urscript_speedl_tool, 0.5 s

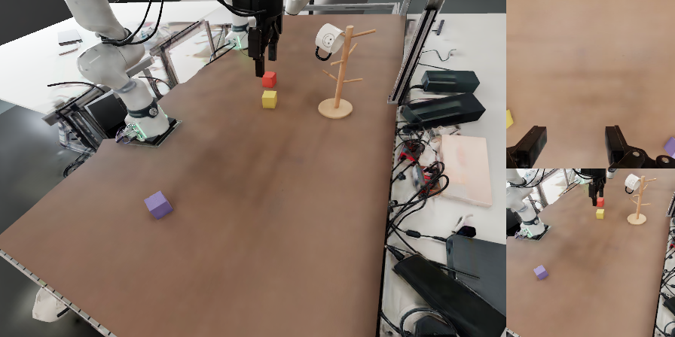R 2 279 598, -7 100 5, -43 1 -90, 64. Camera 642, -9 75 65, 99 12 0

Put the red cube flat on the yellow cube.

speedl(in_tool([-0.094, -0.245, 0.126, -0.04, 0.02, -0.70]), a=5)
rq_move(0)
